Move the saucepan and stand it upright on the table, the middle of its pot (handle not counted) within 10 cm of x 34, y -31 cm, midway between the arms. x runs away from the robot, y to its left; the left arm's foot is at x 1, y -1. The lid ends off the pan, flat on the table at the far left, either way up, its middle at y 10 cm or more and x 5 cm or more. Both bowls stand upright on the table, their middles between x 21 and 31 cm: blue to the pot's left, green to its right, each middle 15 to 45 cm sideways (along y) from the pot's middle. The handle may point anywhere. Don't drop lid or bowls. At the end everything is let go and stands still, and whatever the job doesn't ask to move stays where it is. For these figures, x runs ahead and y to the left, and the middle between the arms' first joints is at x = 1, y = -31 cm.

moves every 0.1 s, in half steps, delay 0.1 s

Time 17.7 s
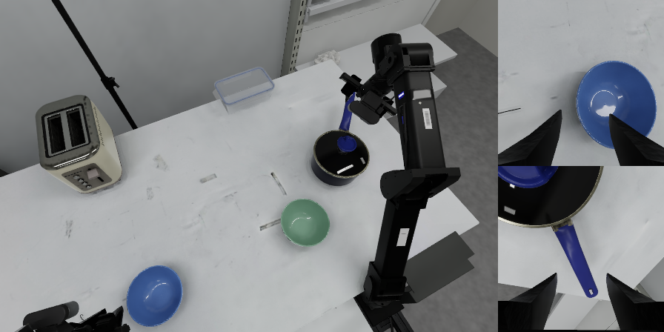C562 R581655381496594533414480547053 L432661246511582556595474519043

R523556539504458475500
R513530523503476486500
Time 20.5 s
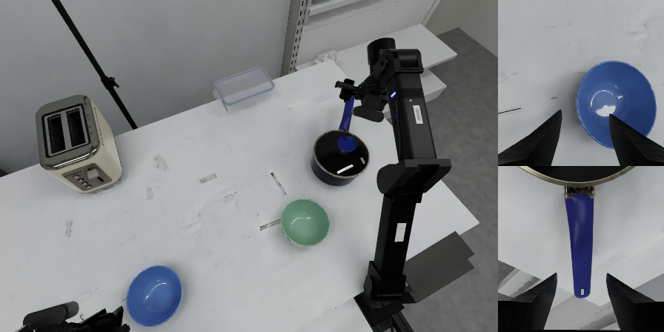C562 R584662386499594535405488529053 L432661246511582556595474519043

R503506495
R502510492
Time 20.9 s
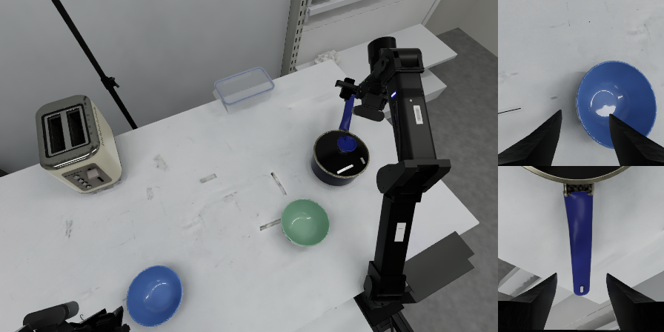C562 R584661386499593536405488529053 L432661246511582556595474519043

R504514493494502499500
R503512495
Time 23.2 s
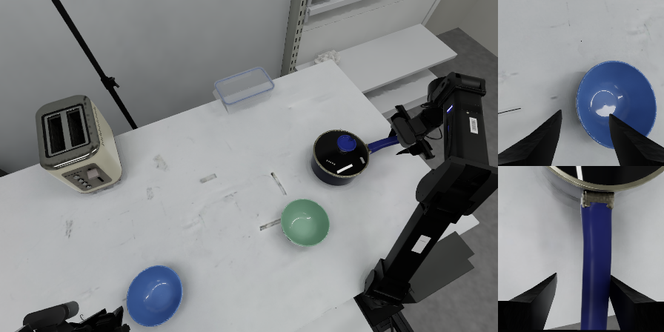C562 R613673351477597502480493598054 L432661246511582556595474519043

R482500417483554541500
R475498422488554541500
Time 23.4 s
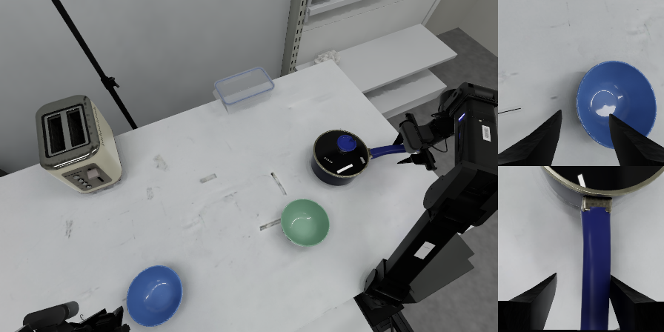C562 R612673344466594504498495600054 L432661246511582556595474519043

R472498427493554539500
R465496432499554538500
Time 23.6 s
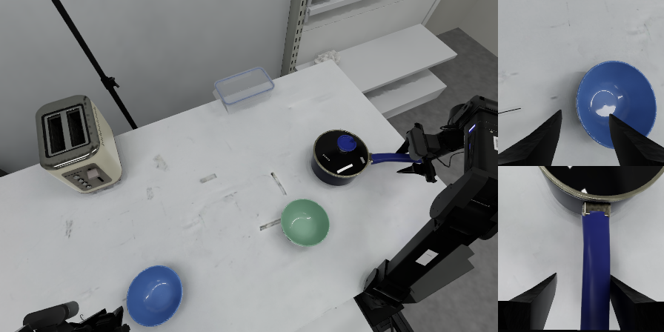C562 R610673337456589510515497599054 L432661246511582556595474519043

R461496435500552538500
R465494450500540531500
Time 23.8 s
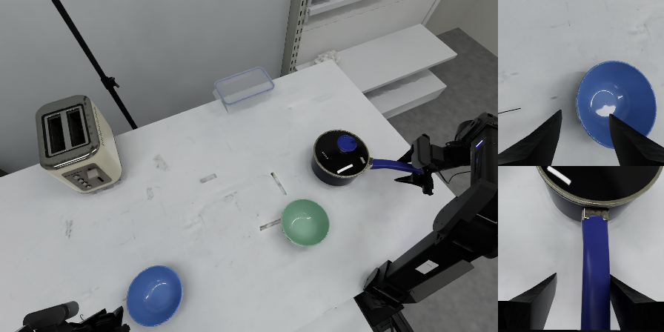C562 R607673330449584519532498595054 L432661246511582556595474519043

R471494465501530525500
R482496482499518515500
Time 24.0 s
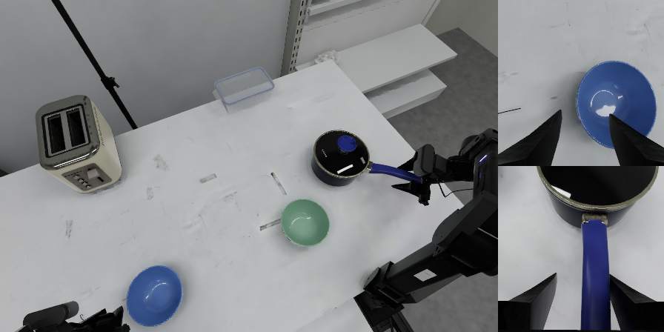C562 R606672327446581525541499591054 L432661246511582556595474519043

R487496491497508510500
R491498495496504507500
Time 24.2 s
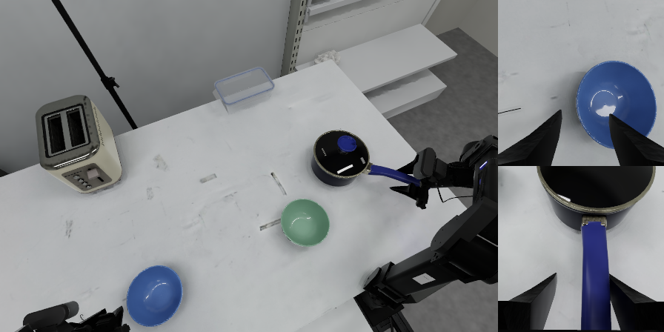C562 R605672326446579527543499590054 L432661246511582556595474519043

R491498495496502507500
R493498496496502507500
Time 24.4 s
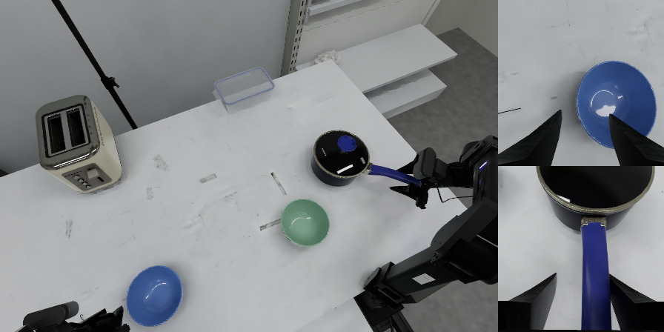C562 R605672326446579527543499590054 L432661246511582556595474519043

R493498496495502504500
R492500494495502504500
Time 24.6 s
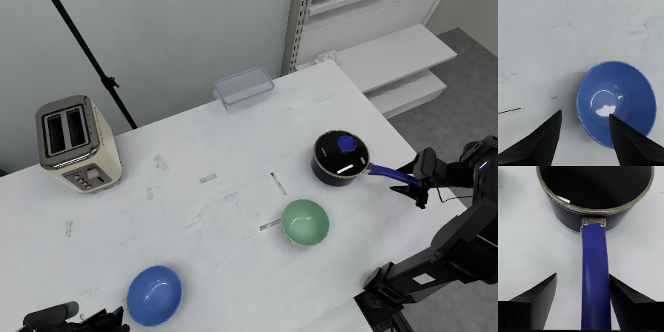C562 R605672326445579527544499590054 L432661246511582556595474519043

R494500495495502504500
R494500495495502504500
R494498495495502504500
R494498495495502504500
R494498495495502504500
R494498495495502504500
R480502512499504511500
R469504529502506517500
R463506542507506522500
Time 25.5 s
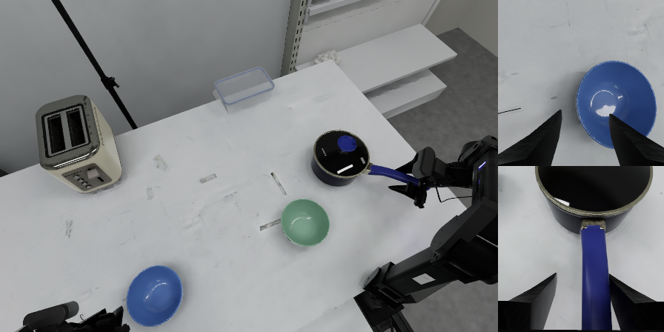C562 R603672328444578528545500589054 L432661246511582556595474519043

R465508545508506520500
R466512536507504517500
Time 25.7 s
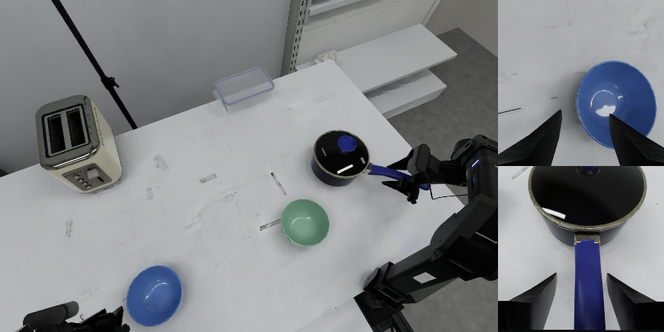C562 R599673333439572531546501589054 L432661246511582556595474519043

R467516528504504513500
R481514515503502508460
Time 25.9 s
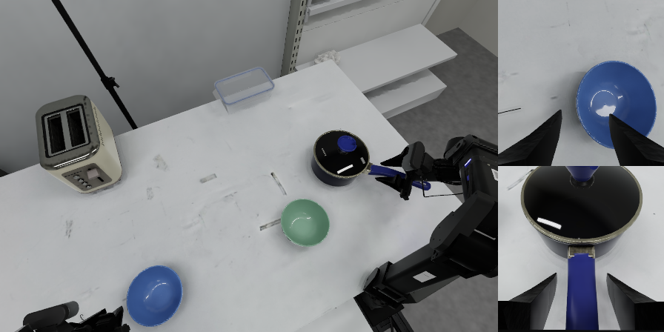C562 R596675335436569533547501588054 L432661246511582556595474519043

R494508508502502505460
R499504502501502503460
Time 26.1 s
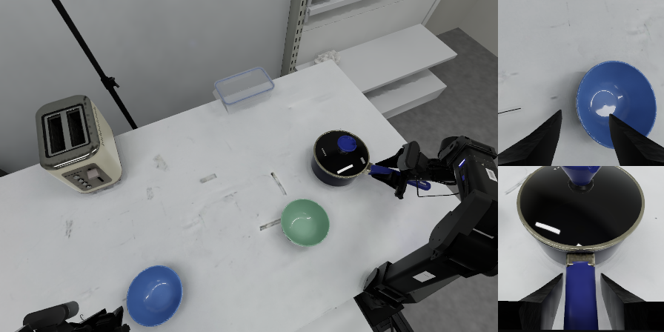C562 R595675336435569533547501588031 L432661246511582556595474519043

R499502502499502502470
R499502502499500502470
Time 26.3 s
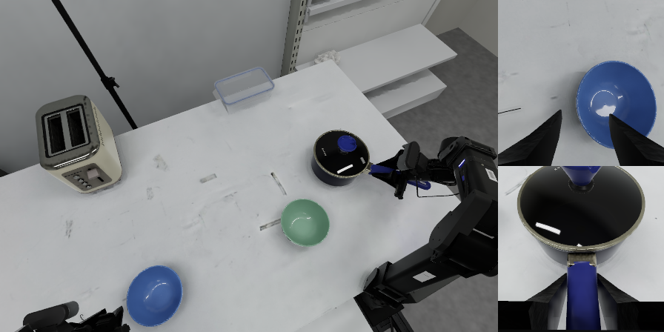C562 R595675336435568534547501588031 L432661246511582556595474519043

R499502502499500502470
hold
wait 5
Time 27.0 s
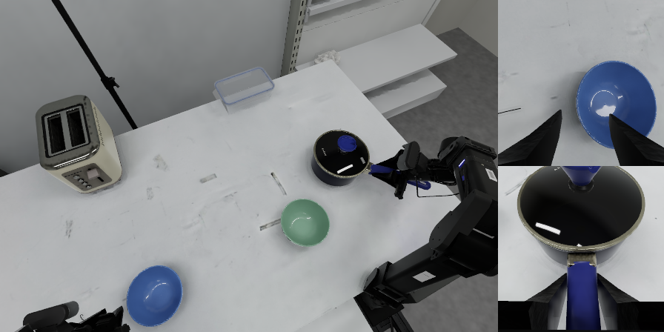C562 R595675336435568534547501588031 L432661246511582556595474519043

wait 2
R495486506507502508490
R487472511512502515490
R478434516518502525490
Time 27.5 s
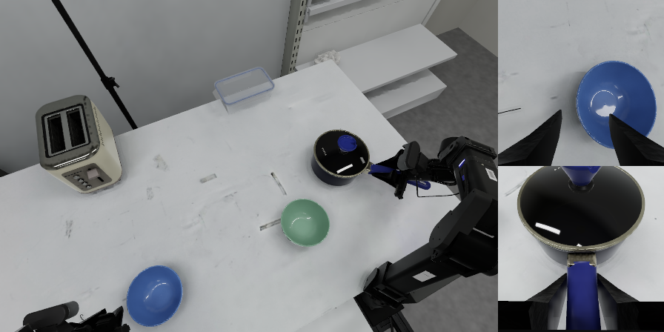C562 R595675336435568534547501588031 L432661246511582556595474519043

R472398519526502533490
R451374517528500537490
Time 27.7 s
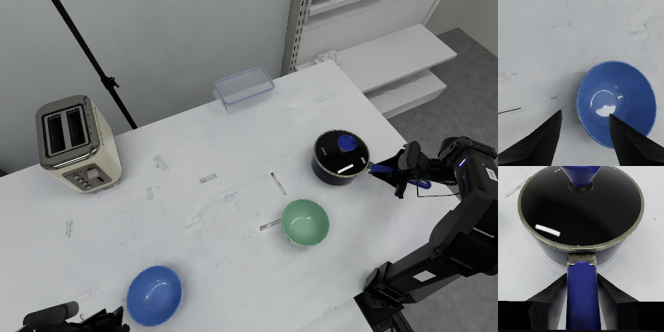C562 R595673336434567534548502588032 L432661246511582556595474519043

R426362516531498536490
R387378514531494536490
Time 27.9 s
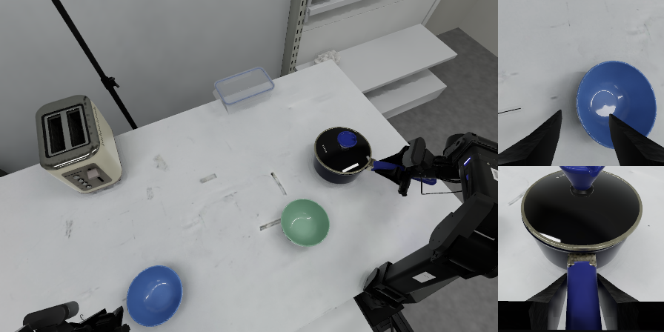C562 R593667336434566536548500588031 L432661246511582556595474519043

R358398510530492538490
R346416502526490536490
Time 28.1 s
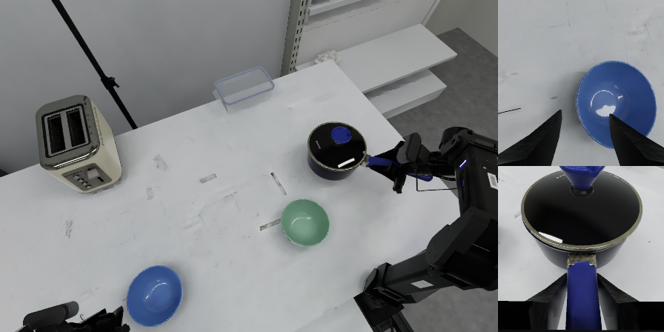C562 R583664336433565537547498588031 L432661246511582556595474519043

R350422495526488533490
R359422490526488527490
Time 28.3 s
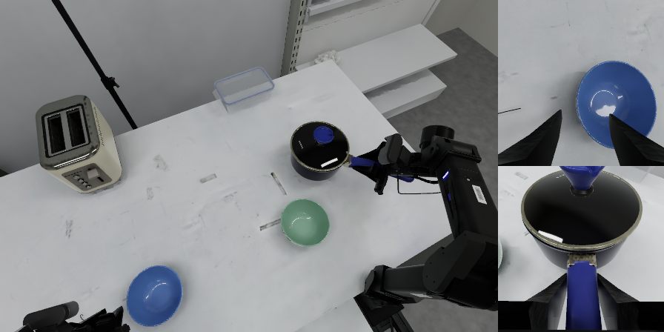C562 R570662335431562537546498589031 L432661246511582556595474519043

R365426482526490524490
R369424475527492523490
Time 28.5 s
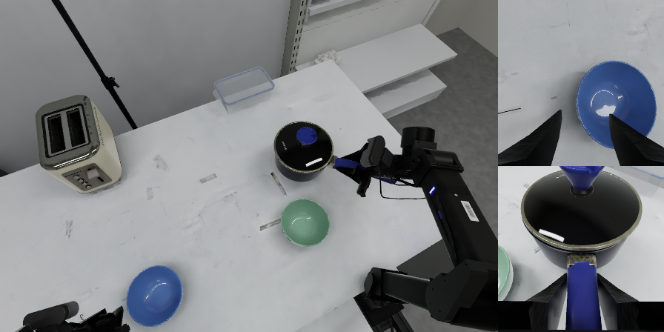C562 R562661333430561537545497589031 L432661246511582556595474519043

R371420472527492523490
R373414466529492526490
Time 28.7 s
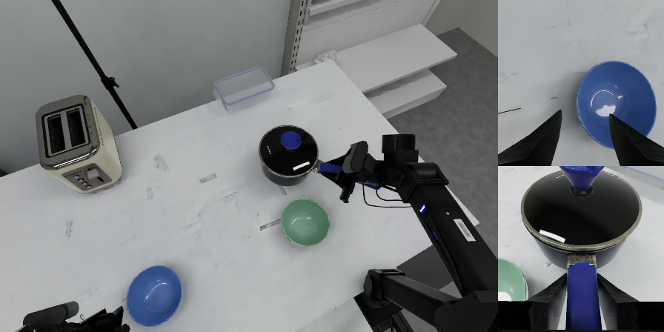C562 R549661328430561538546497589031 L432661246511582556595474519043

R375410463530494529490
R381404456526498532490
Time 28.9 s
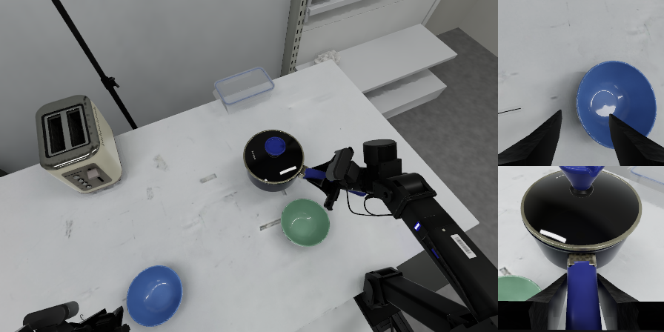C562 R541661324430560538545497589031 L432661246511582556595474519043

R383400456527502534490
R388398451524504537490
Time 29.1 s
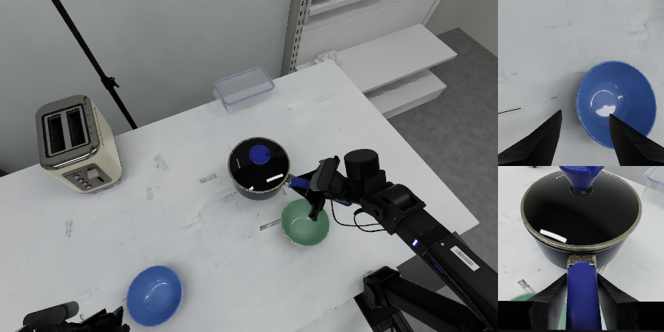C562 R529660315429559538545498589031 L432661246511582556595474519043

R390396448522506541490
R396396444516508542490 L514494516502506501540
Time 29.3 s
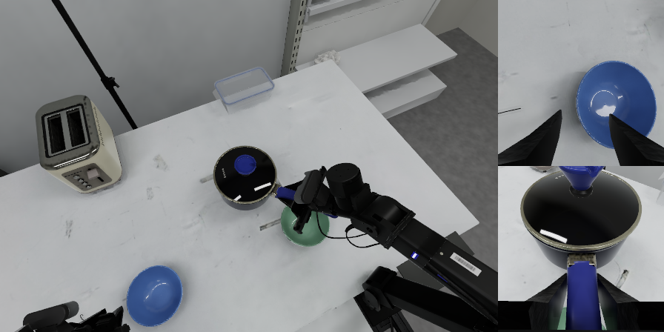C562 R522660309428559537546499589031 L432661246511582556595474519043

R397396442514510543490 L529488531503512504540
R406406451512514542490 L550476555507520508526
